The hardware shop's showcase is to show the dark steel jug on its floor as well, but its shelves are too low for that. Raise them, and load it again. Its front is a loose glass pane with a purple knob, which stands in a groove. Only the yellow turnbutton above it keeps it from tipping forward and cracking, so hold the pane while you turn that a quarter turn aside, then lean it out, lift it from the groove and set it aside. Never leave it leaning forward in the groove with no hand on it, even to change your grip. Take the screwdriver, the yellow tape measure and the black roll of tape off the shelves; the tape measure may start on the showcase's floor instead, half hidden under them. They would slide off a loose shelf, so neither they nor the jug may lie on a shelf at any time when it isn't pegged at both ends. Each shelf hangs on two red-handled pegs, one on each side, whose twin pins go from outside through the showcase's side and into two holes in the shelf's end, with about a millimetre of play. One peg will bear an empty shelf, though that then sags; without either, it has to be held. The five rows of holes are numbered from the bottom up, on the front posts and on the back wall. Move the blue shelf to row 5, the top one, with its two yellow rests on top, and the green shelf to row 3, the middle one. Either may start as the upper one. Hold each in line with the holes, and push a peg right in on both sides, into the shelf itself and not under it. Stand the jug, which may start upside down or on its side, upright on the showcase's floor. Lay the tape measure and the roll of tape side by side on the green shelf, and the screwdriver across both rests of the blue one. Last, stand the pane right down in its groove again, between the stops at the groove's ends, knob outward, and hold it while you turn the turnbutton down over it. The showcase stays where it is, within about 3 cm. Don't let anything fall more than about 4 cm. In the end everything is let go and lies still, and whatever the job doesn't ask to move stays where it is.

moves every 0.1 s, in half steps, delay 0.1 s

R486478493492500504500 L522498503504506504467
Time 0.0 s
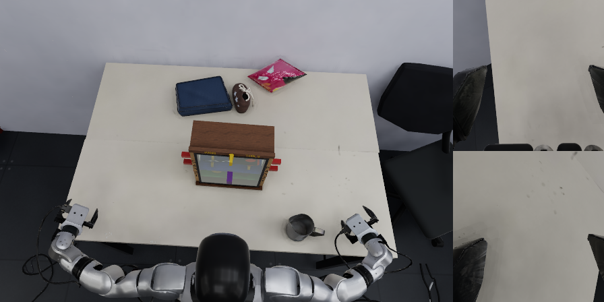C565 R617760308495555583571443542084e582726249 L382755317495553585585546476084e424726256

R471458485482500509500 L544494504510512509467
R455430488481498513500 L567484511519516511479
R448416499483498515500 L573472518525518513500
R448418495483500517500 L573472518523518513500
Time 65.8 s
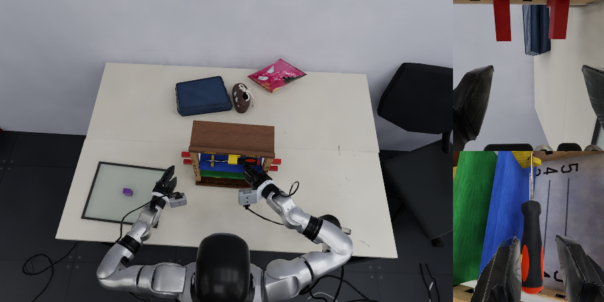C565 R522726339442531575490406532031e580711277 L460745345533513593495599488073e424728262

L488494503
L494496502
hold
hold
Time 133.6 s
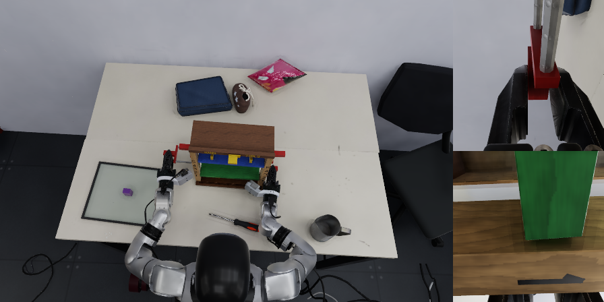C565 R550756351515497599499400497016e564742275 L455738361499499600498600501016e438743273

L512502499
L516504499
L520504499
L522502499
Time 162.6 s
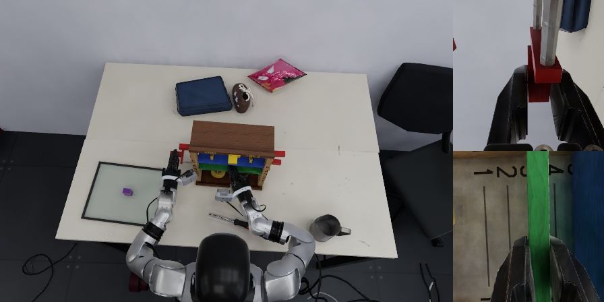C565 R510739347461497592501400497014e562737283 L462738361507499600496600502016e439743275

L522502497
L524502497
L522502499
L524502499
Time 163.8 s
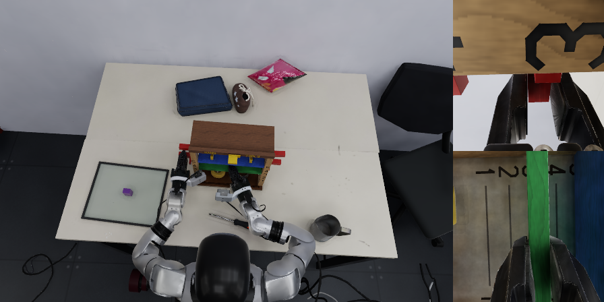C565 R510739347461497592500400497014e562737283 L469739360507499600496600501016e442745277

L524502497
L528502497
L526502497
L522502497
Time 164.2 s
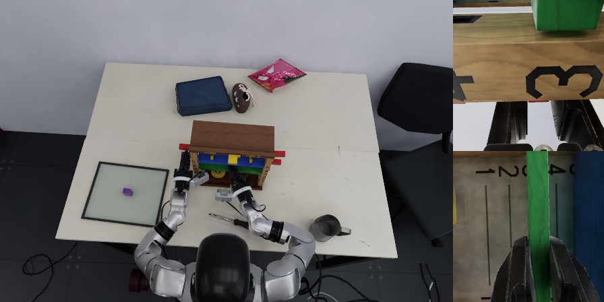C565 R510739347461497592500400497014e562737283 L471739360505499600496600501016e444745277

L520502497
L520502499
L520502499
L520502499
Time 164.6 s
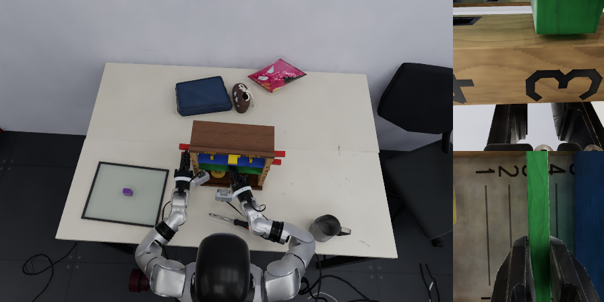C565 R510739347461497592500400497014e562737283 L470739360504499600496600501016e444746277

L520502497
L518502497
L518502497
L516502497
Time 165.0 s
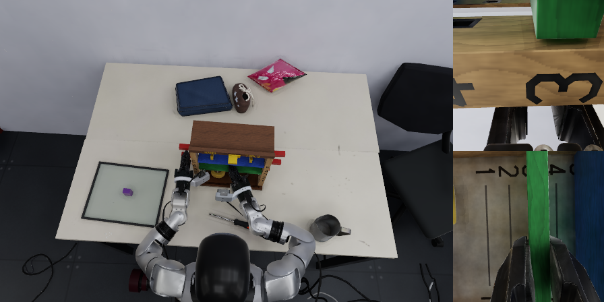C565 R510739347461497592500400497014e562737283 L471739360504499600496600501016e444746278

R500500500500500502513 L516502497498506500514
R500498500500500502513 L516502497498506500513
R515500477500500500508 L493502476498500498508
R530504454 L470504453498496496500
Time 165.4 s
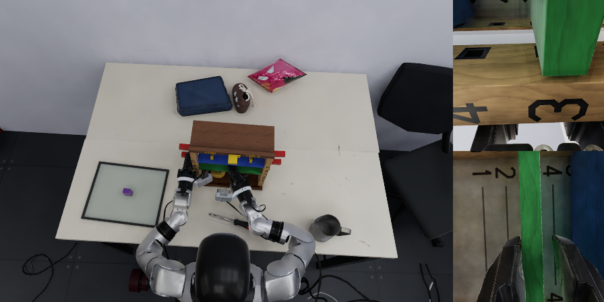C565 R510739347460496592500400496025e563737283 L474739359509499600496600501027e444746277

R533508432492494500516 L467502450495498480500
R526512423484484501516 L468494464494498466500
R512514425474474501510 L475496479490500456500
R499516434466470502500 L477500487488502455500
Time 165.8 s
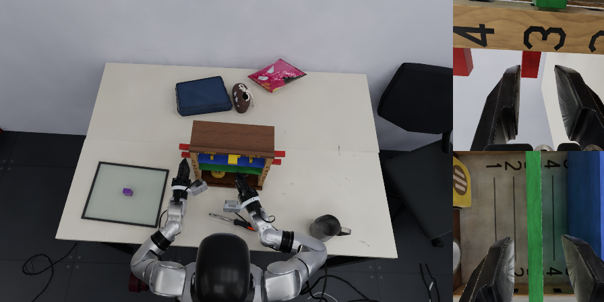C565 R517740335455502589499400502042e572734275 L469740352508503600511599496028e441747270

R491518444458472504500 L482502491486502453500
R495524448454478502500 L482506491486502453500
R498528454452486500500 L484506491486502453500
R502530458450492499500 L484508491486502453500
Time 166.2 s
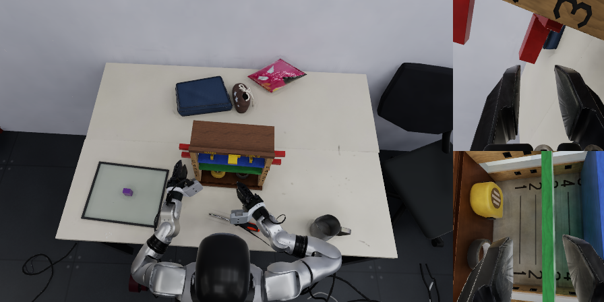C565 R517741328444518581499402521042e578728271 L466740350510507599535593490028e441748266

R504532464448496499500e505496490 L484508493486502453500
R508532468448500497500e502500496 L484510491486502455500
R508530470450504497500 L484510491484504455500
R511530471450504495500 L486510491484504455500
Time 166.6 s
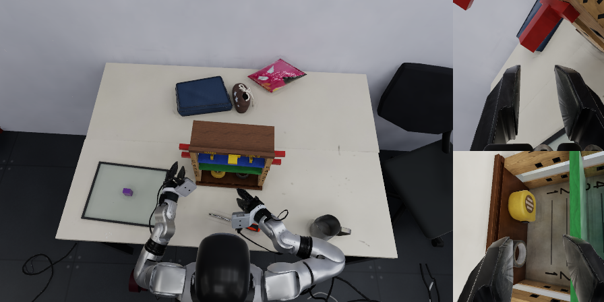C565 R517745322443542570497413549042e579726271 L463742349514512598561577482028e443750263

R510532469448506495500 L486508491484504453500
R510534469446506493500 L485510489484502453500
R510534467446506493500 L485512489484502453500
R514536467446506493500 L485512489484504453500
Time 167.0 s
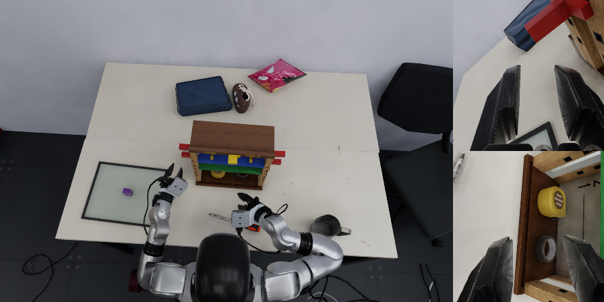C565 R518748318446561558496430571042e578725275 L461742348520515597579556476028e445752262

R514536467446506495500 L485514489484504455500
R512534467446506495500 L483516489484504455500
R512534467446506495500 L485516489484504453500
R512532467446508495500 L487516489482504453500
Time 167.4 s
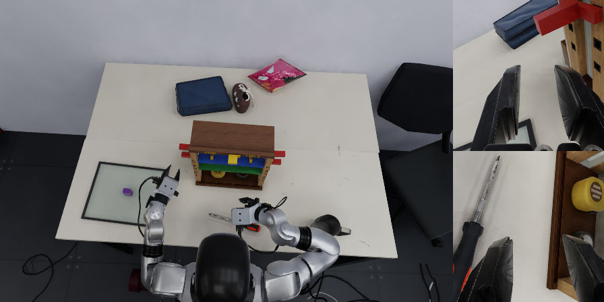C565 R519752314449576540496452588042e576725279 L459743347526515595590531471028e448753261

R512532467448514497500 L487516489482504453500
R510528469452520498500 L489512489484504453500
R511522475466516498500 L494510492488504467500
R511518479470518500500 L500508494493504482500
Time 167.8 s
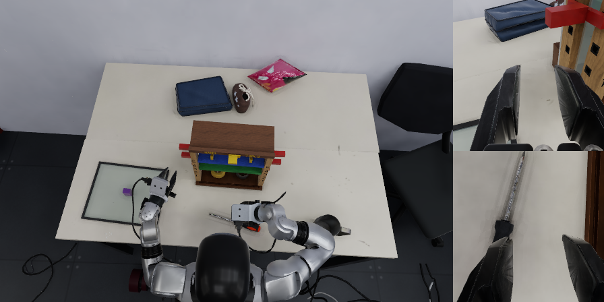C565 R520755310451584526502472596042e573726282 L457745346530516594595508469028e450754261

R509516480472520499500 L504508496496504494500
R507516480472522501500 L504506496
R509518478472524499500 L504506496
R509516478474526499500 L504506496
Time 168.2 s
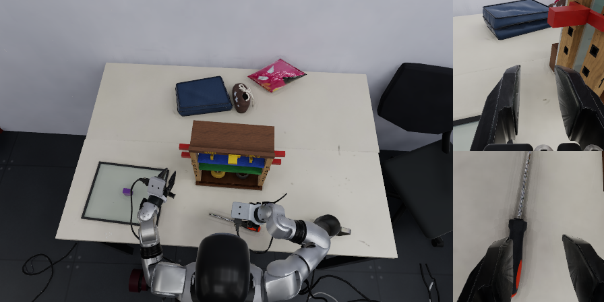C565 R520756307453586520513484598042e571727283 L456745345531515594595504468028e450754261

R509516478474524499500 L504506498
R507514478478516499500 L502504498
R503508476482506499500
R499508482488502501500
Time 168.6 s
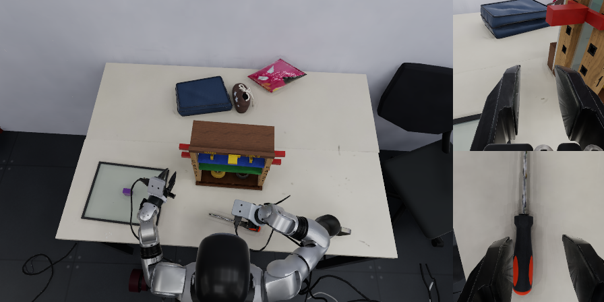C565 R521758306456588518524492597042e571726284 L457746345532516593595502467028e450754261

R503506490490500501500
R504506492492502500500
R501506490492500500500
R499504490494500500500
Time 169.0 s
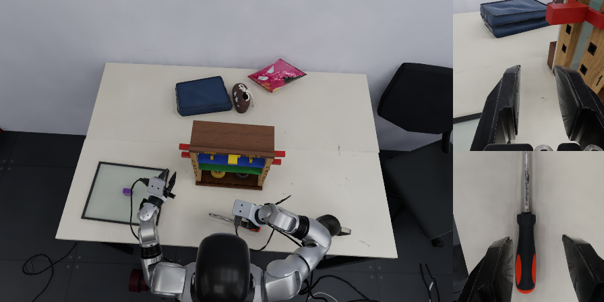C565 R521758305456588516525494597042e572725284 L457746345532516593594502467028e450754261

R502502498
hold
hold
hold
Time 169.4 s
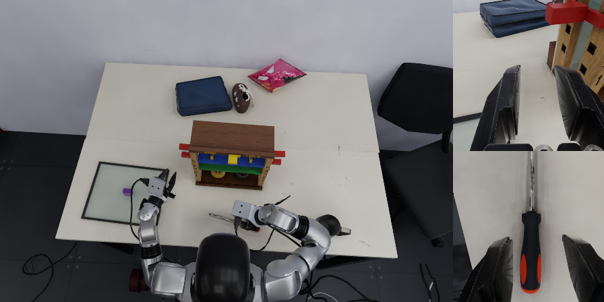C565 R521758304456589515525496597042e571726284 L457746345532516593594502467028e450754261

hold
R494516500500502500500
R488530501500506500500
R486540499500508500500
R488538505502508500500
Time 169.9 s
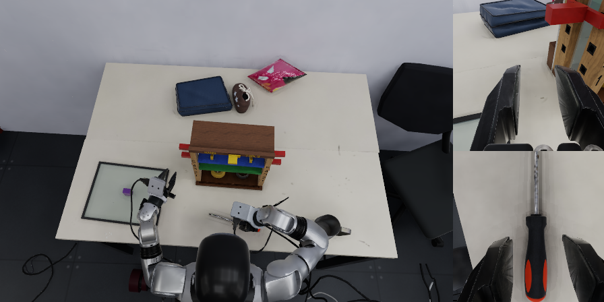C565 R519762303455588514527498596042e571728283 L457746345532516593594502467028e450754261

R496526504e506496496
R496522506e512484499
R496520496
R492520494
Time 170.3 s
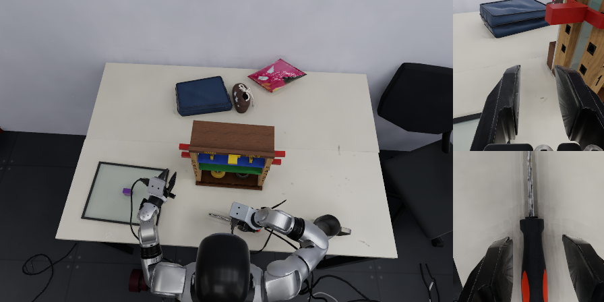C565 R519766304457589517530496595042e571729282 L457746345532516593594502467028e450754261

R496512498
R500514502e508486502
R502514502e510484501
R500518498
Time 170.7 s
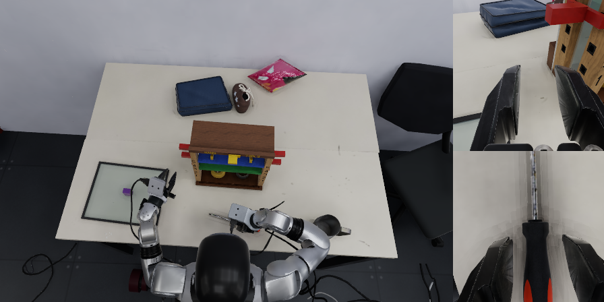C565 R519770304457589517530496595042e571729282 L457746345532516593594502467028e450754261

R494516496
R498510500
R500504502
R500500500502498500467
